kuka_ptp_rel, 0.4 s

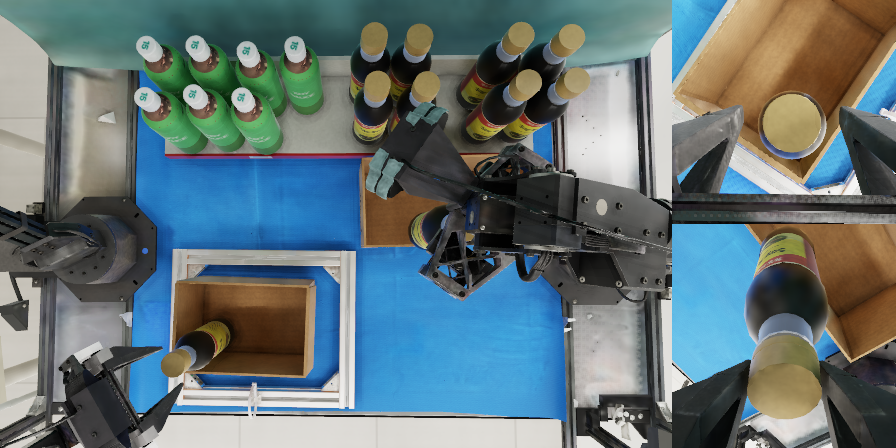R joints -5 1 -26 0 114 29, 29 -132 381, 1 1 -100, 82 -57 0, 35. L joints -65 -19 24 36 89 -99, -168 253 271, 31 -50 -81, -84 -54 1, 53. Camera 3 2 870, 6 2 -100, 0 -100 -2

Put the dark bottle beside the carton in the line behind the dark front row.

R: PTP_REL {A1 -8.67, A2 -0.91, A3 1.12, A4 -0.01, A5 -0.24, A6 -19.20}
R: GRIP(0.0)
L: GRIP(54.0)
